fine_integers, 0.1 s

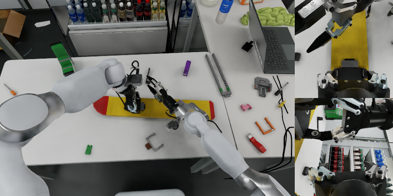R 664 21 124, 77 64 4, -9 4 100, 90. L 584 70 32, -2 -26 -97, -100 7 0, 76. Camera 168 37 896, 47 -1 -88, -3 -100 0
66448,2103,12376,6959,16701,16691,8980,58449,6974,3246,19956,-21490,2612,7598

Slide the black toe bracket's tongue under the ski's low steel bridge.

66448,2102,12377,6967,16685,16709,8980,58444,6679,3246,19952,-21509,2616,6096
